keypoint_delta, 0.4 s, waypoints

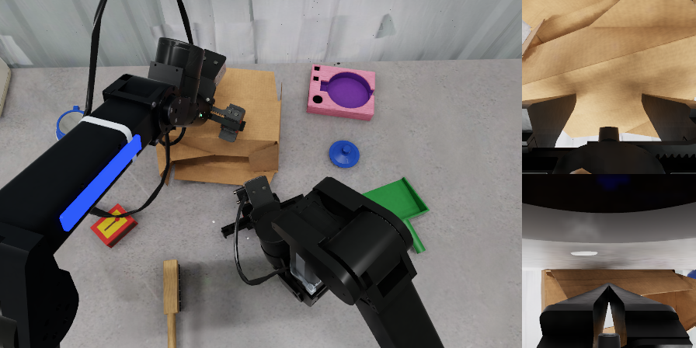R -13 717 264, -37 41 83, -91 0 -41, 0. L -85 587 370, 21 85 49, -92 0 40, 79. Camera 740, 1 92 39, 100 -1 0

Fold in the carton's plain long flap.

R504469541499500500499500500 L500507498493504496502504492
